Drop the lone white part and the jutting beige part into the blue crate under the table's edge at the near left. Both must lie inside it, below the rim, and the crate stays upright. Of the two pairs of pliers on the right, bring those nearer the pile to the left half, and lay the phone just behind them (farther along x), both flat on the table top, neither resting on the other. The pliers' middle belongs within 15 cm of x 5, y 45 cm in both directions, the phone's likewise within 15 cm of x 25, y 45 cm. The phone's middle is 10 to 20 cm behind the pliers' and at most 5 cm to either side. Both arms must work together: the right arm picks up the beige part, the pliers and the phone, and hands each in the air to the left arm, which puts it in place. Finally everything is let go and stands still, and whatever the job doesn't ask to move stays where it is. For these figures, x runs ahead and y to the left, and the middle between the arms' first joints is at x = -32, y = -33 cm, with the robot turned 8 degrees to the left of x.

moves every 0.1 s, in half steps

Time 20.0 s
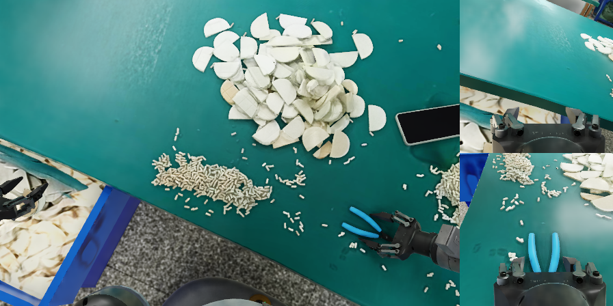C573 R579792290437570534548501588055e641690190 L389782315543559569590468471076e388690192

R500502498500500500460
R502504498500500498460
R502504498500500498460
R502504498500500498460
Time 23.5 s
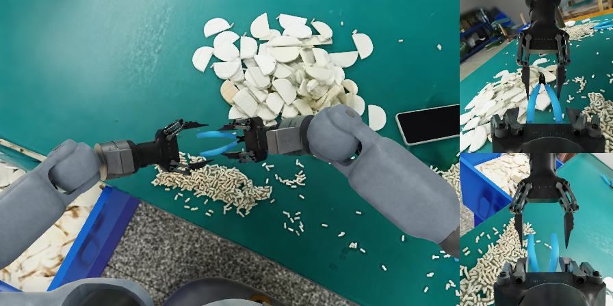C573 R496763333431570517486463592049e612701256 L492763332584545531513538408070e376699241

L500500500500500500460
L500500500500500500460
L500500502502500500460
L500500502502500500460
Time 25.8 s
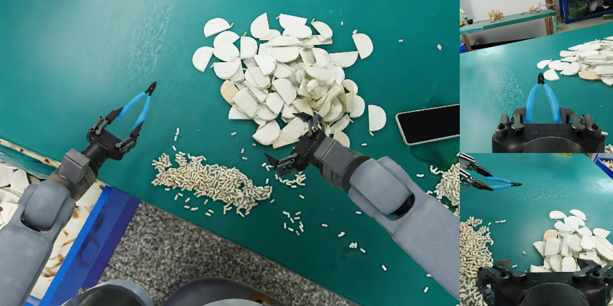C573 R528757336452567557563482575102e628709230 L443773354539545580585516450054e388714210

R571512508488556505500e526440499 L412518545489446489490
R571510510492554504500 L414516545489446489490
R567512508490554507500 L413516547489444489490
R564512506488554509500e492522496 L415516547491446488490
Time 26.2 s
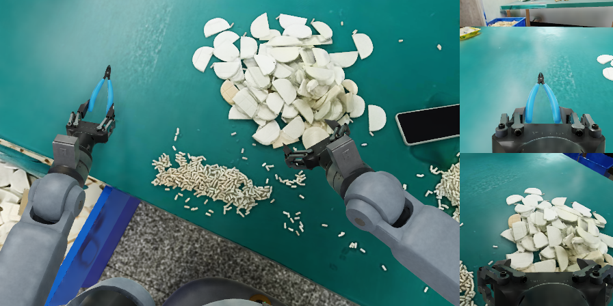C573 R543760338475570567590491543102e630705230 L423777363507551586599506489054e396728211

R563506510492556508500 L427522546493454490490
R563508510490556509500 L434530544493460490490
R563512508491554511500e485510521 L458540538494474492490
R573510514492556508500e487496527 L476546535496486496490e495510548
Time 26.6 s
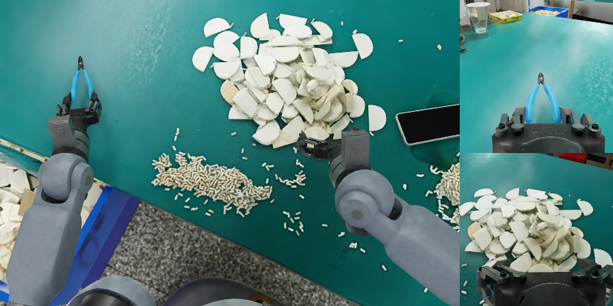C573 R556761340497573568600500503102e626710232 L411784372489555583599501513054e403739219

R583514515494558502500 L487548523498494498490e482492535
R583514517496558502500 L493542514
R587518515496558502500 L500534504
R591518515496560500500e474506534 L502520504
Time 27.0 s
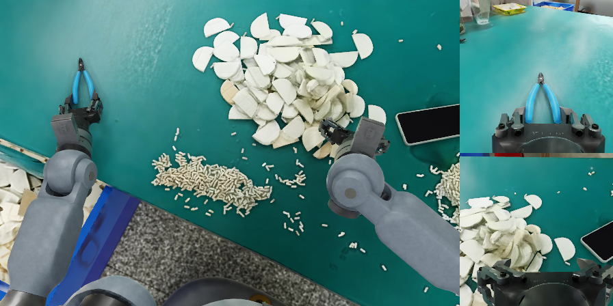C573 R572764343524576561592502461102e621712238 L409791375487555582599500515054e401739224

R591520515496560500500e474498538 L502510502e488492507
R593518517498560500500 L502508500e486488507
R595520515498560500500 L500504498
R601512516496560496500e490374575 L502504498
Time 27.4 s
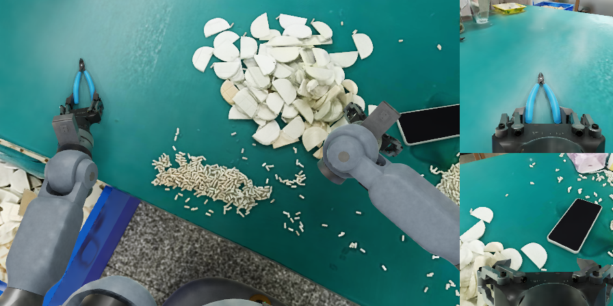C573 R588769345544579543566503425102e617703249 L409792375488555583599500515054e400737224

R607506520498560496500e474392570
R607504522500560496500
R601514516498554496500
R591524513496550498500e454484541 Le488490505
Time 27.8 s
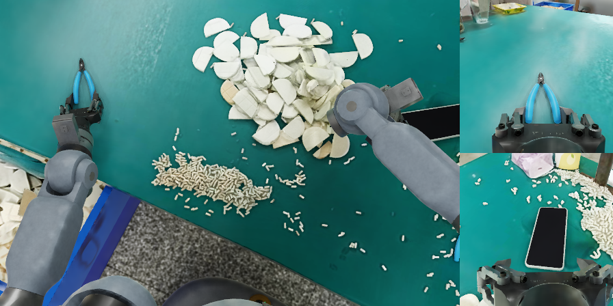C573 R605772348557579521532502405102e611690260 L409792375487555583599500515054e400737225

R577536508498538498500e462496530 Le488488505
R565538510500524496500
R540538502498512496500
R524532497
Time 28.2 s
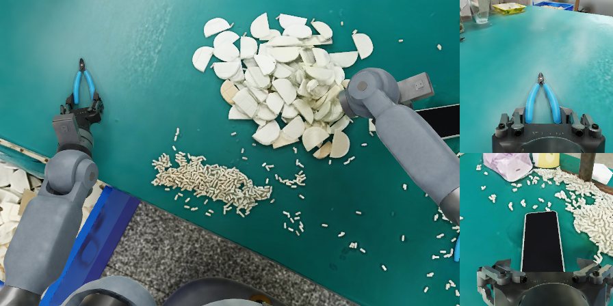C573 R615779350560579512518501402102e605691265 L409792375488555583599500515054e398736225

R512516497
R510506497e500490502
R508500500e500488502
R510496499
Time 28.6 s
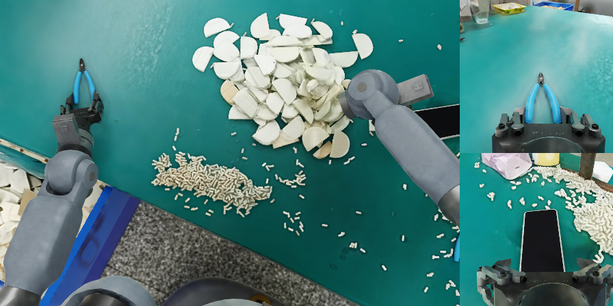C573 R615780350560579511518501402102e604691265 L409792375488555583599500515054e398736225

R508498500
R508498498
R508498498
R508500500
R508500498
R508500498
R506500498
R506500498
R506500498
R506500498
R504500498
hold
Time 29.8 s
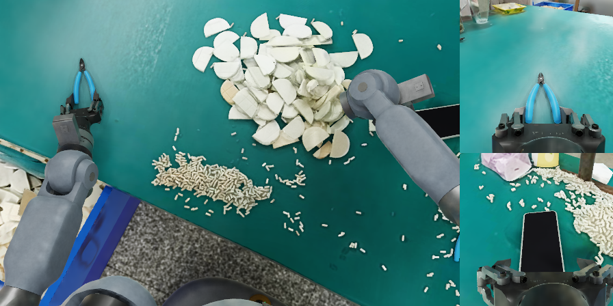C573 R616780350561578511517501402102e605691265 L409792375488555583599500515054e398736225

hold
hold
R506508502 L500502498500500500540
R512516503 L500502498500500500540
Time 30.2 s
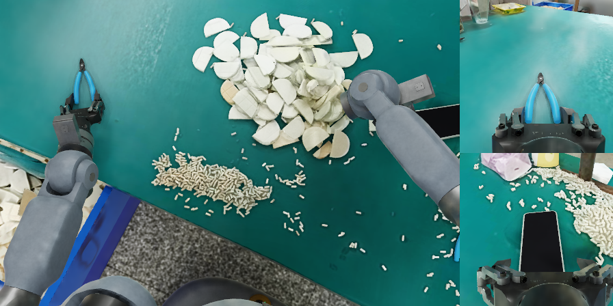C573 R617781350561578511518500402102e604691265 L410793375488555583599500514068e398736225

R522530507 L500498498500500500540
R529540510500498500500 L500494498500498500526
R533544508 L501470486500498500512
R532542506 L503450476502500500505
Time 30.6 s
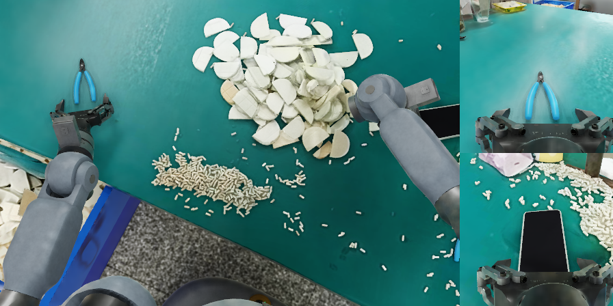C573 R622789352561578512519500402102e603695265 L410790372487556582599500515102e398735223

R524530507 L504428468e480466465
R518522503 L506422458e476460461
R510512503 L506432470
R506508502 L507454482
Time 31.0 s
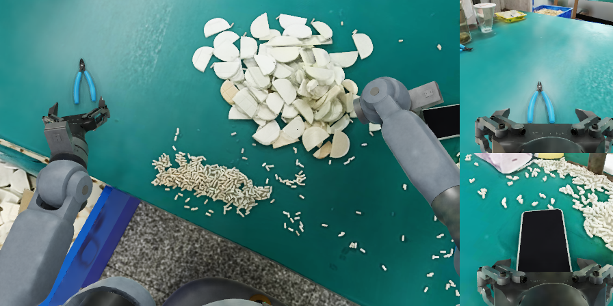C573 R626793352561578512518500402102e602698265 L411778365488555582599500515103e395729216

R502504504 L502478492
L498488500e490488503
L496494502e490490505
L498494502
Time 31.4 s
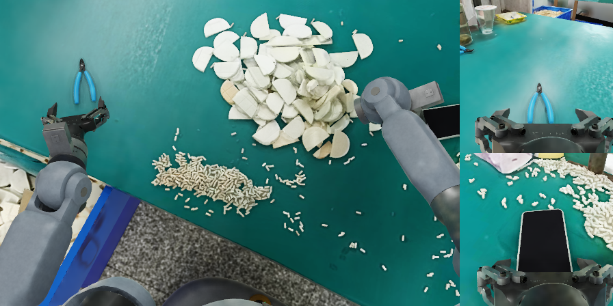C573 R626793352561578512518500402102e602698265 L411776364488555582599500515103e393727215

L498496502
L498496502
L498496502
L498496502
L498496502
L498496502
L498496502
hold
R500500500500500500460
R500500500500500500460
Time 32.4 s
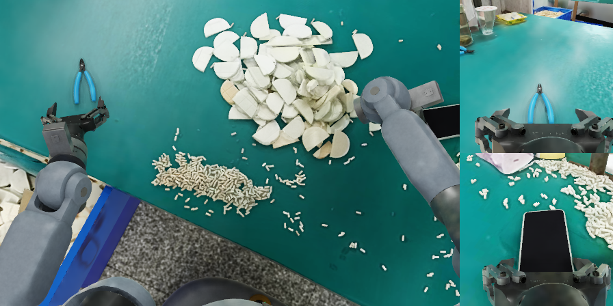C573 R626793353561578512519501402088e602698265 L411776364487555583599500515103e393727215

R500502498500500502460
R500504494500500502460
R500504494500500502460
R500504496498500500460
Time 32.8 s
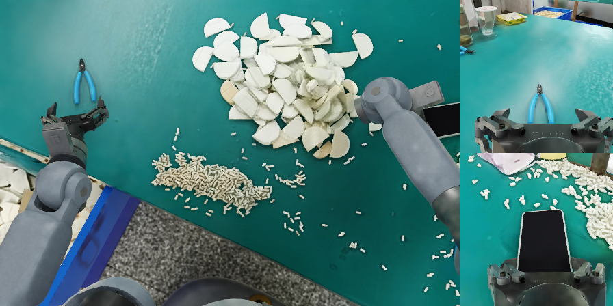C573 R626793353561578513519501402084e602698265 L411776364487555583599500515103e393727215

R500496496
R500490496
R494468494500496500490
R490448495502492500490 Le482480509
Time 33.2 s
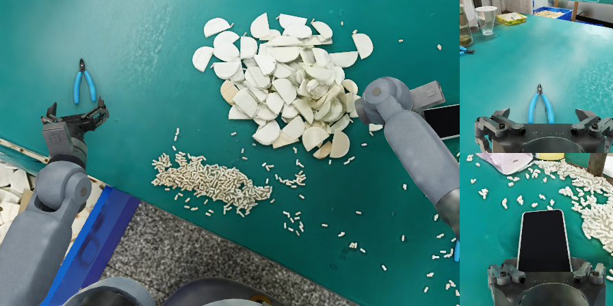C573 R625790351560579512520500402084e605696263 L411775365487555583599500515103e393727216

R471438488502478500490 Le479476511
R449442477502466500490 L500506496
R424456462502452500490 L504506494
R409466453502442500490 L504504496500502502500
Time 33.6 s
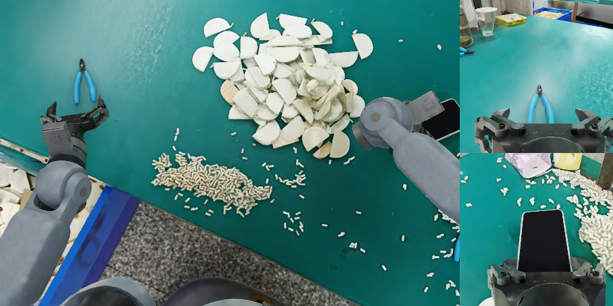C573 R615780345555578529545501411084e618687254 L411775365487554583599501515103e391723216

R403472445500440500490 L515500489500510502500e486476493
R401470446502440500490 L527498482502516504500e481464487
R403470447502440500490 L539490476504524506500
R405472443500440500490e539460448 L550490469504530506500
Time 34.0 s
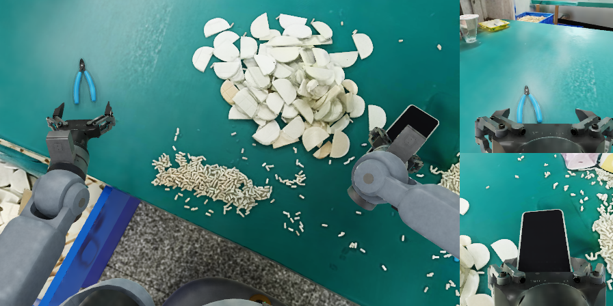C573 R597775334538578549578501438084e628680242 L418773361498552586600503500103e387717214

R405470445502440500490 L552488465506532508500
R407468445502442500490 L556488465506534508500
R409472445502442500490 L556490465506534508500
R409470451504442498490e525486446 L554488465506534508500
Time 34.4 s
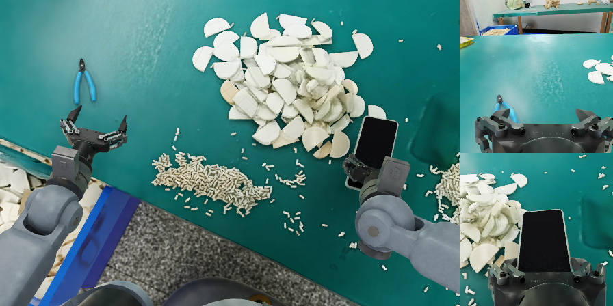C573 R579770324515577562597500476084e634673233 L431770355517547587596510475103e384707209

R414476465504444496490e518492461 L552490463506534508500
R413480479504444496490 L552488465506534508500
R420482497507444490490 L552490465504534508500
R422486508509446487490 L554486467506534508500e494476496
